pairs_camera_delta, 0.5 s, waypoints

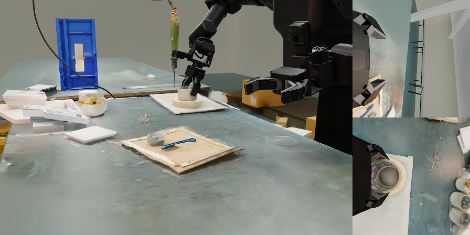R 52 -103 1553, -31 94 10, -40 -23 89, 86. L 182 -48 791, -83 36 -42, -51 -22 83, 107. Camera 346, 0 -97 -24

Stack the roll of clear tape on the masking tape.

R: position x=-1 y=+3 z=+0 rotation rx=-0.2 ry=-0.1 rz=+0.1 grip=-35
